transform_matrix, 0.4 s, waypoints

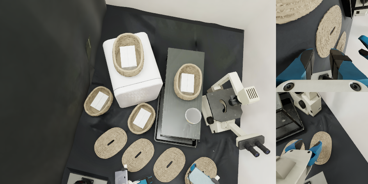R 206 -409 116, 52 -37 -77, -51 -86 7, 73. L 113 -126 44, 41 -76 -50, 25 -44 87, 30. Camera 306 -25 1232, 28 4 -96, 16 -99 0
right matrix: 0.684 -0.507 0.524 0.206 -0.350 -0.859 -0.374 -0.409 0.640 0.072 -0.765 0.116; gripper: 0.073
left matrix: 0.879 0.246 0.409 0.113 0.477 -0.436 -0.763 -0.126 -0.009 0.866 -0.500 0.044; gripper: 0.030

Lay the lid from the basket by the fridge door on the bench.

right matrix: 0.684 -0.507 0.525 0.206 -0.351 -0.859 -0.373 -0.409 0.640 0.071 -0.765 0.116; gripper: 0.072
left matrix: 0.878 0.200 0.434 0.115 0.478 -0.354 -0.804 -0.131 -0.007 0.914 -0.406 0.113; gripper: 0.040
